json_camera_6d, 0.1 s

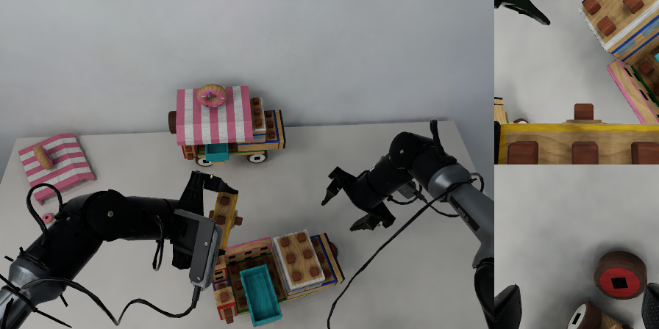R 194 97 763, -33 52 79, 72 68 -14, 70. L -39 92 609, 64 13 76, -22 98 1, 95. Camera 800, 0 -54 -84
{"right": {"position": [0.194, 0.097, 0.763], "rotation": [0.606, -0.522, 0.601, 0.723, 0.676, -0.143], "gripper": 0.070}, "left": {"position": [-0.039, 0.092, 0.609], "rotation": [0.741, 0.171, -0.649, -0.216, 0.976, 0.011], "gripper": 0.095}}

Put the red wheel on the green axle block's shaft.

{"right": {"position": [0.196, 0.121, 0.768], "rotation": [0.706, -0.328, 0.628, 0.597, 0.753, -0.278], "gripper": 0.071}, "left": {"position": [-0.039, 0.096, 0.606], "rotation": [0.736, 0.166, -0.657, -0.221, 0.975, -0.002], "gripper": 0.054}}
